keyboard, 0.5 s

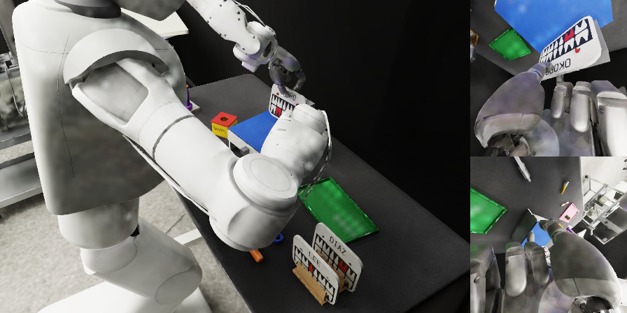R 134 642 786, -32 93 19, -81 -17 -56, 23, tips -49 -77 196, -46 -107 195, -30 -74 98, -9 -79 96, 11 -86 85. L 176 602 1050, 13 99 -8, 73 -4 68, 18, tips -48 80 194, -47 106 195, -25 80 101, -5 81 94, 14 86 83. Camera 819, 0 63 77, 100 0 0

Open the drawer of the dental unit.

R> z3 L> a3 r24 w1 z3
